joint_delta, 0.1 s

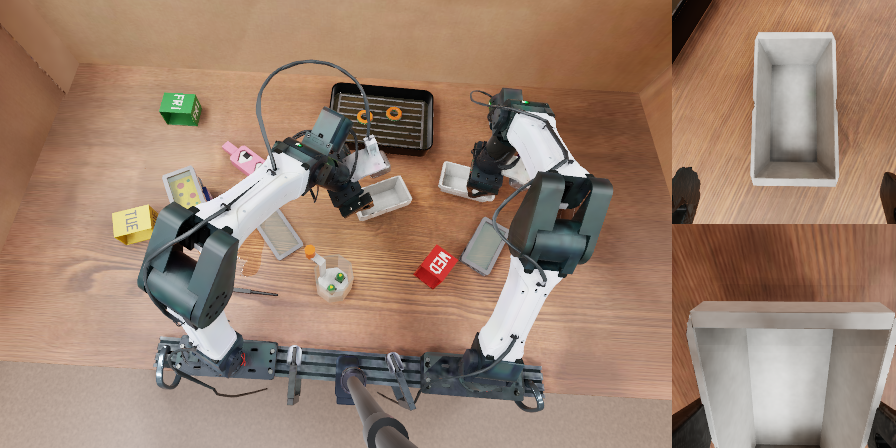R joints -3 127 102 -66 0 99, 425 -279 59, -1 0 -100, -97 23 1, 70. L joints -28 103 75 -34 20 33, 354 -2 129, 23 -52 -82, -91 -41 1, 90. Camera -19 39 858, 37 1 -93, 6 -100 1

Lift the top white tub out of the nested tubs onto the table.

R496500483520500509459 L500500500500500500499
